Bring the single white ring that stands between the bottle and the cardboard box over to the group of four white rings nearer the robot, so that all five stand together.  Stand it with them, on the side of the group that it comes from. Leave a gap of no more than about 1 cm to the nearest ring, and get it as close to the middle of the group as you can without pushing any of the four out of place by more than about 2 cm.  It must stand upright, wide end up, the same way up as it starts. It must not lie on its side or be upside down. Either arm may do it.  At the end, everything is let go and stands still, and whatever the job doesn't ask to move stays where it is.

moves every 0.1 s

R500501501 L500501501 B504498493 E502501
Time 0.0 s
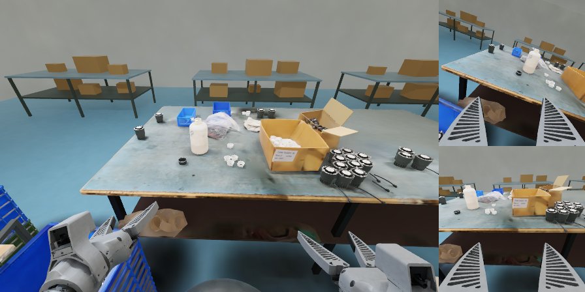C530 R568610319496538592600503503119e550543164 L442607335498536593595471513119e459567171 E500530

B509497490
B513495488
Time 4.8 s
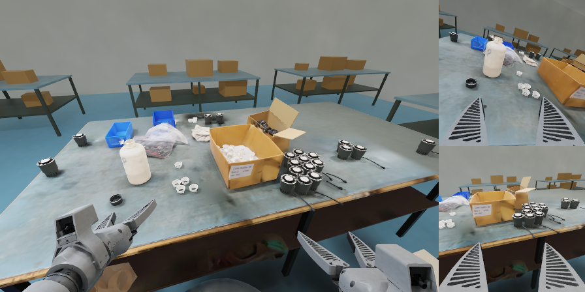C530 R566604321496538592600503502119e546537166 L436604344498540592595473514113e449573183 E500530

L492509559495503503487
L495509569495502504492
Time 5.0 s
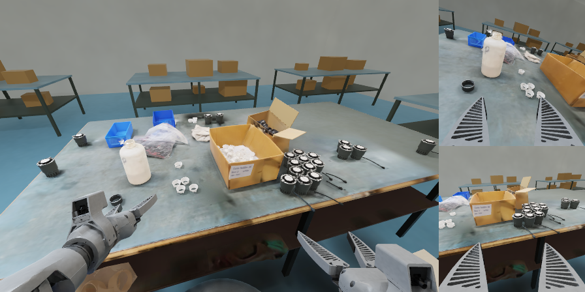C530 R566604321496538592600503502119e546537166 L434607352499544590596475513107e444584193 E500530

L500507573495500504487
L504507573495499505492
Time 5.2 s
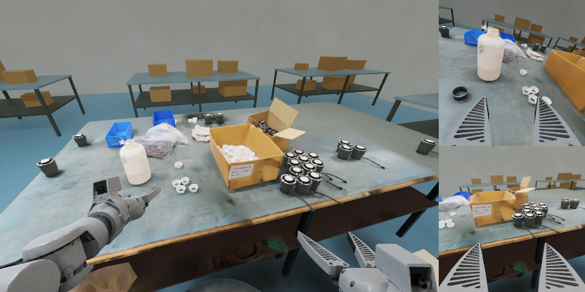C530 R566604321496538592600503502119e546537166 L434610369497548587597479515096e441597218 E500530

L508508572495498505488e492522597
L510509571494497505493e498510591
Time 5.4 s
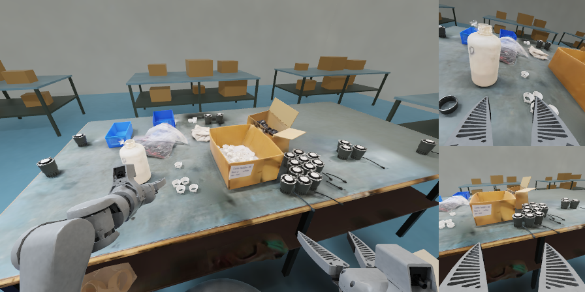C530 R566604321496538592600503502119e546537166 L436613383493552585597483518088e440601237 E500530

L513510570494495504488
L515510569494494504492
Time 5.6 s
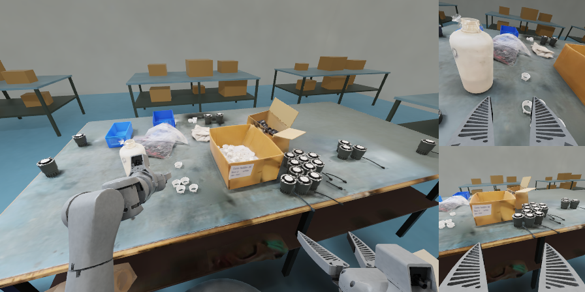C530 R566604321496538592600503502119e546537166 L438617396488556582597487522079e442601253 E500530

L517510568494493504487
L517508569495492504492
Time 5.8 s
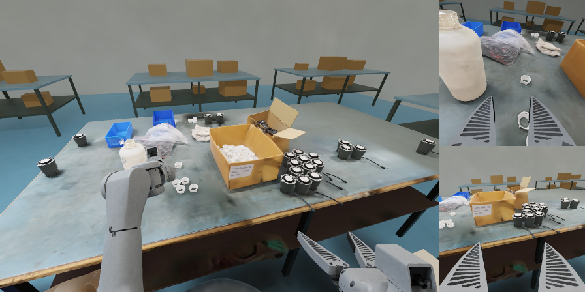C530 R566604321496538592600503502119e546537166 L441620409482559578596492528071e447599267 E500530

L517507569495491503495e518472572
L517508568494491503500e515464572
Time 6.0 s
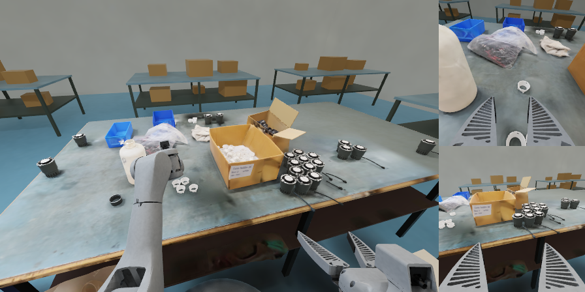C530 R566604321496538592600503502119e546537166 L443624422475562574594496535068e451593281 E500530

L513505558495492503500
L511501547497493502500
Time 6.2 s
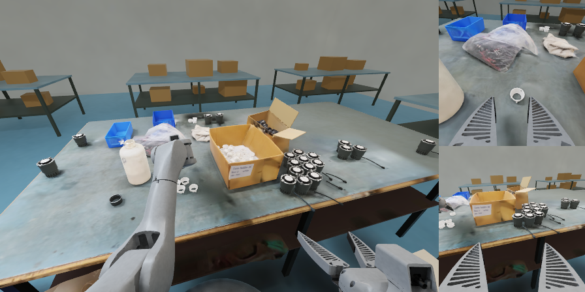C530 R566604321496538592600503502119e546537166 L446625432470564570592499540068e453586292 E500530

L505499531498494501500
L503498521499496501500
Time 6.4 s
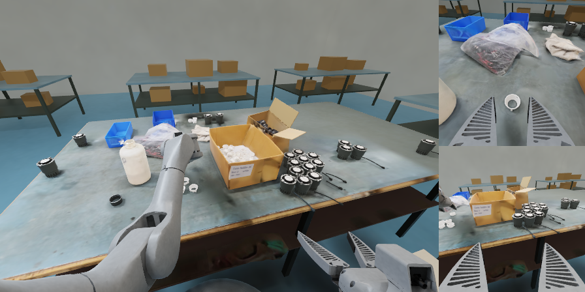C530 R566604321496538592600503502119e546537166 L447626438467565569590500543068e455581298 E500530

L501498510e496489513
L500499503e495496505
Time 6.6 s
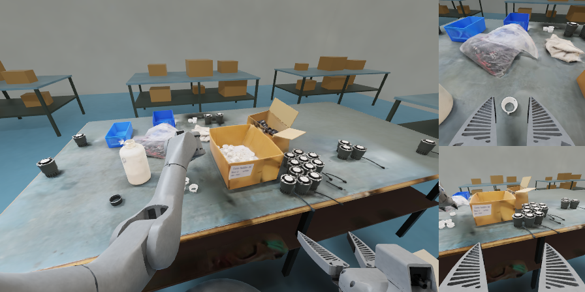C530 R566604321496538592600503502119e546537166 L447625439466565568590500544068e454579301 E500530

L497499500
hold
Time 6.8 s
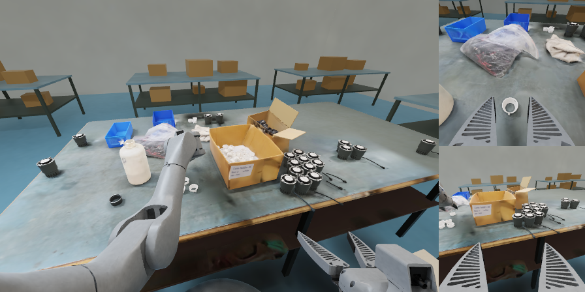C530 R566604321496538592600503502119e546537166 L447625439466565568590501544068e454579301 E500530

hold
hold
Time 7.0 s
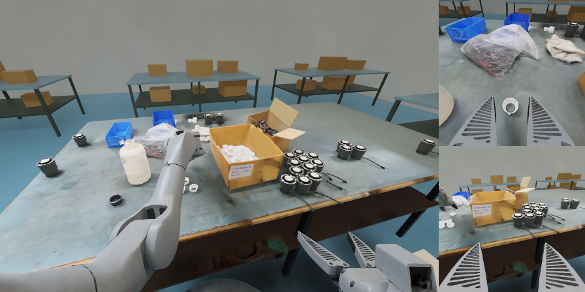C530 R566604321496538592600503502119e546537166 L447625439466565568590501544068e454579301 E500530

hold
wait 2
L499505501
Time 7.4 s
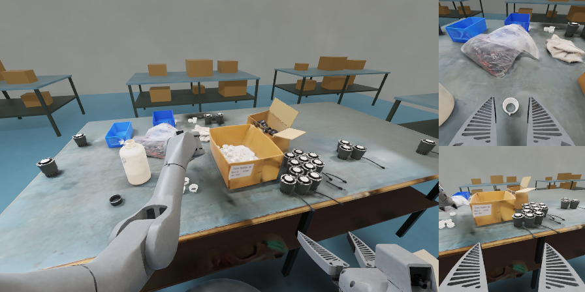C530 R566604321496538592600503502119e546537166 L447625439466565568590501544068e454579301 E500530

L498510501
L496517505500500500485
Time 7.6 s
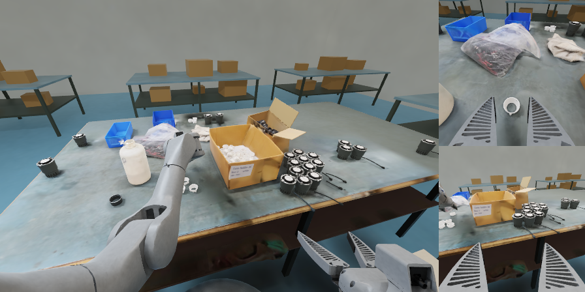C530 R566604321496538592600503502119e546537166 L446628440466565568590501545064e453579301 E500530

L495522508500500500485
L495517507500500500486
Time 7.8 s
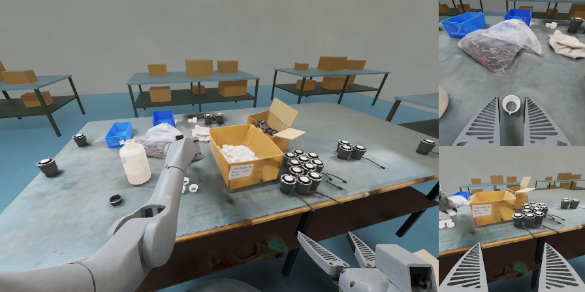C530 R566604321496538592600503502119e546537166 L445632441466565568590500544051e452578302 E500530

L495509506500500500494
L497503504
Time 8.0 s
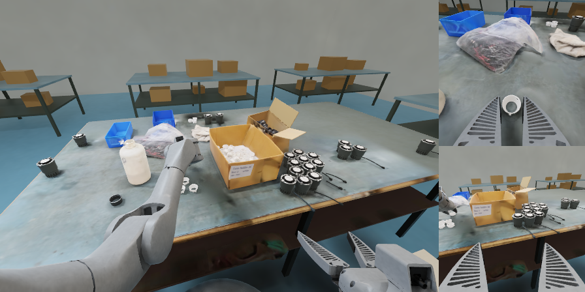C530 R566604321496538592600503502119e546537166 L445634442466566568590501544045e451578302 E500530

L498500502
hold
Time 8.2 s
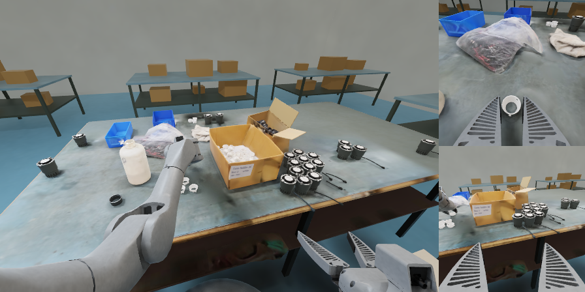C530 R566604321496538592600503502119e546537166 L445634442466565568590501544045e451578302 E500530

hold
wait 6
L500501500500500500482
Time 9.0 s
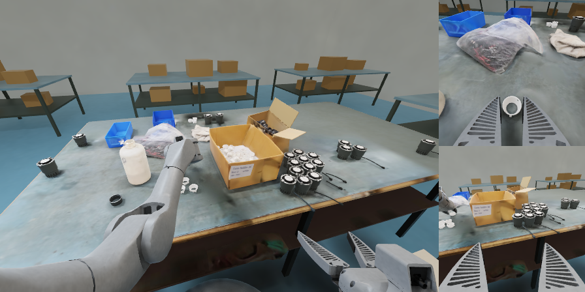C530 R566604321496538592600503502119e546537166 L445634442466565568590501544045e451578302 E500530

L500501500500500500482
L500501500500500500491
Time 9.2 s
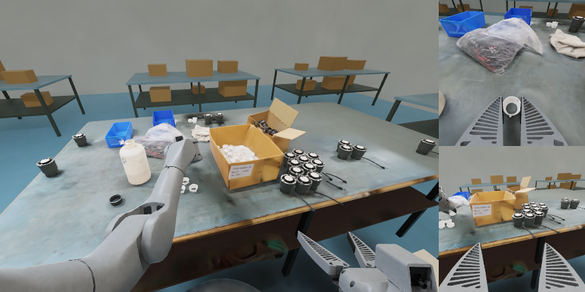C530 R566604321496538592600503502119e546537166 L445633442466565568590500544036e451578302 E500530

L500501500500500500492
L500501499500500500492
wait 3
L501496498
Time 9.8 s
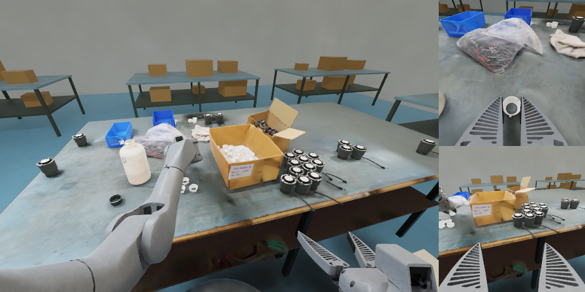C530 R566604321496538592600503502119e546537166 L445633442466565568590500544036e451578302 E500530

L501492496
L503487485
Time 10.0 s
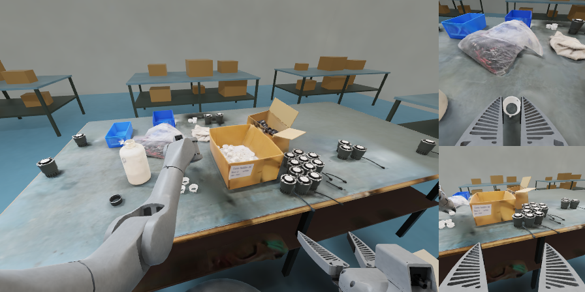C530 R566604321496538592600503502119e546537166 L444631441466565568589500545036e452579301 E500530

L506485475
L509492464
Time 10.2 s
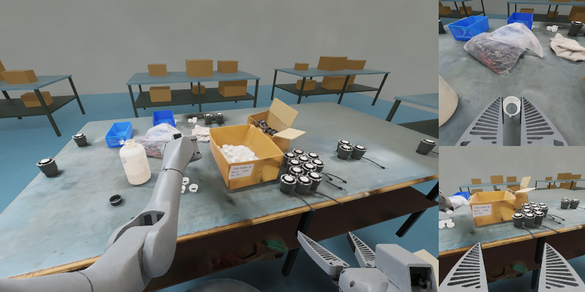C530 R566604321496538592600503502119e546537166 L444627436465564568589500545036e453582297 E500530

L512498457
L512504458
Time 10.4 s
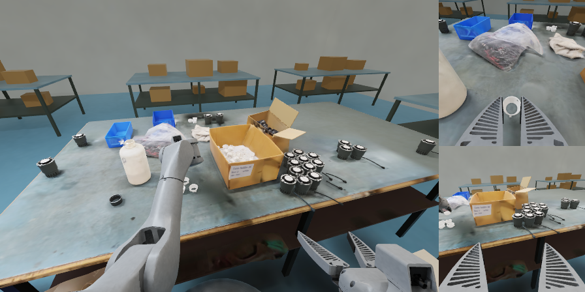C530 R566604321496538592600503502119e546537166 L446626428465564568589500545036e455587291 E500530

L511507463
L508507474
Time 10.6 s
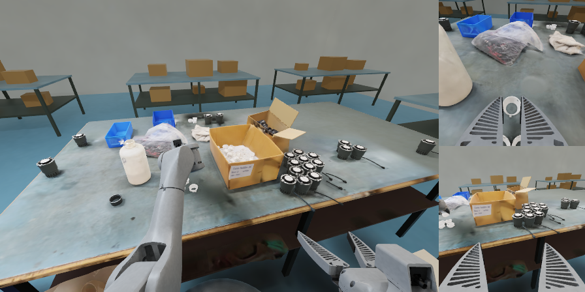C530 R566604321496538592600503502119e546537166 L447627422465564568589500545036e457590286 E500530

L506505483
L505503492
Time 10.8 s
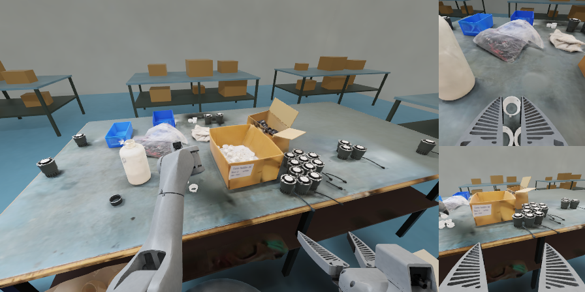C530 R566604321496538592600503502119e546537166 L447628419465565568589500545036e457591283 E500530

L505502496
L504501499
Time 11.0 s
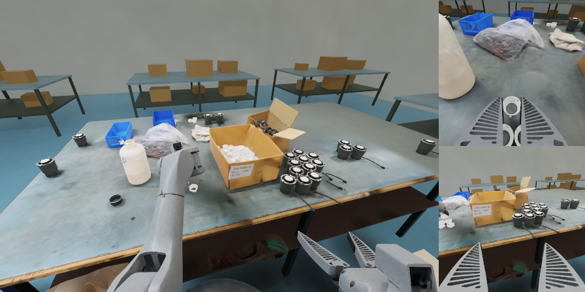C530 R566604321496538592600503502119e546537166 L448628419465565568589500545036e457592283 E500530

L503500499
L503500499
L503500500
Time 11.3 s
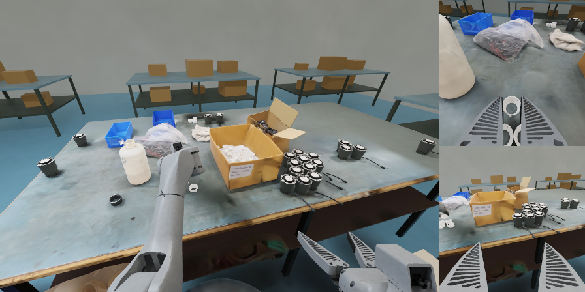C530 R566604321496538592600503502119e546537166 L448628419466565568589500545036e457592283 E500530

L503500500
L502500500
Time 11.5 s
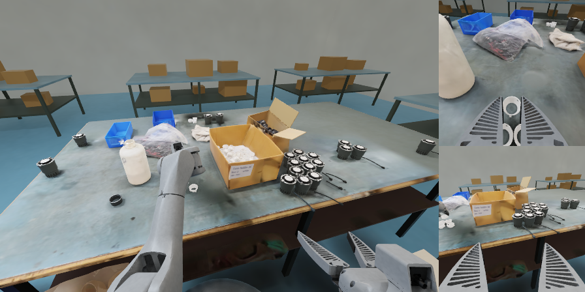C530 R566604321496538592600503502119e546537166 L448628419466565568589500545036e457592283 E500530

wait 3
L500502500
L500505501
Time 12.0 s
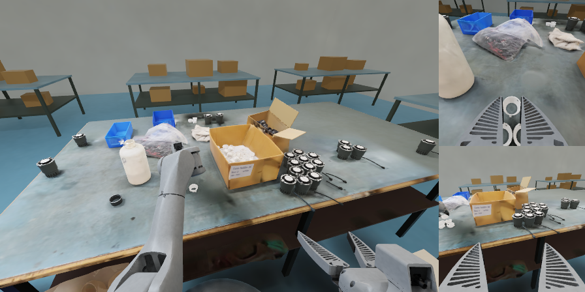C530 R566604321496538592600503502119e546537166 L449629419466565568590501544036e457592283 E500530

L501510498
L503512496
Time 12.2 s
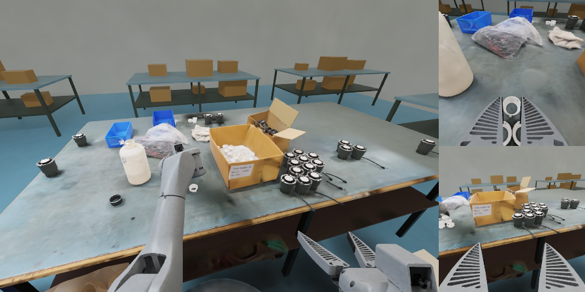C530 R566604321496538592600503502119e546537166 L449630418466565568590501544036e457592282 E500530

L504511492
L505508489
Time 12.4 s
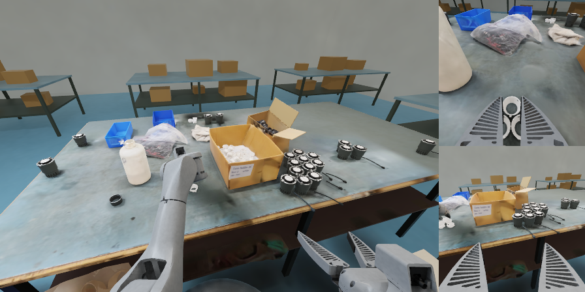C530 R566604321496538592600503502119e546537166 L451633416467566568590501544036e458593280 E500530

L504503489
L502501490
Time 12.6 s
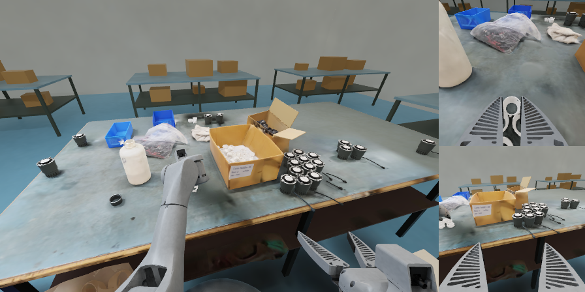C530 R566604321496538592600503502119e546537166 L452633415467566568590500544036e458594278 E500530

L500499494
L499500496
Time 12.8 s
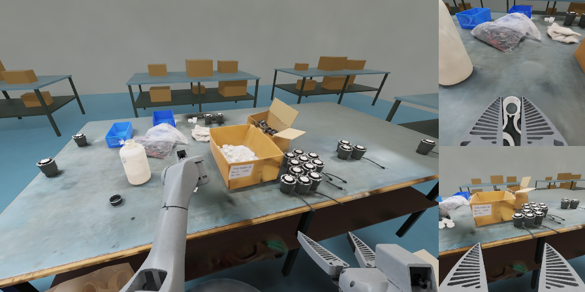C530 R566604321496538592600503502119e546537166 L453633413467566568590500544036e459594277 E500530

L498499498500500501514
L497499499500500501509
